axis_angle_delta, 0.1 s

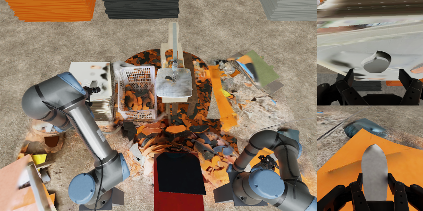R 243 -819 -488, 38 -70 -60, -85 -52 6, 52. L 703 535 -43, 74 -2 -67, 3 100 0, 88. Camera -94 46 1073, 49 1 -87, -2 -100 -2

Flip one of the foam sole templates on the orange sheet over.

right position: -0.2 -0.6 4.0; rotation: -0.49 0.75 0.45 27.6; gripper: 1.2
left position: 0.0 0.9 2.4; rotation: 0.08 0.90 -0.44 0.8
